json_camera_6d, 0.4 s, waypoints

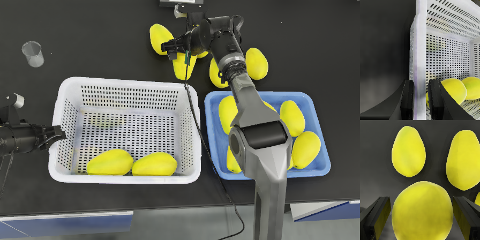R 13 -189 926, -30 -4 95, 94 -18 29, 65. L -285 38 776, 39 -3 92, 90 -20 -39, 15. Camera 859, 16 -42 -89
{"right": {"position": [0.013, -0.189, 0.926], "rotation": [-0.156, -0.984, -0.087, 0.941, -0.175, 0.291], "gripper": 0.065}, "left": {"position": [-0.285, 0.038, 0.776], "rotation": [-0.196, -0.979, 0.053, 0.901, -0.201, -0.385], "gripper": 0.015}}

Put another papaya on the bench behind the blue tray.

{"right": {"position": [0.006, -0.184, 0.961], "rotation": [-0.203, -0.979, -0.022, 0.938, -0.201, 0.283], "gripper": 0.048}, "left": {"position": [-0.287, 0.041, 0.779], "rotation": [-0.189, -0.980, 0.064, 0.905, -0.199, -0.376], "gripper": 0.000}}
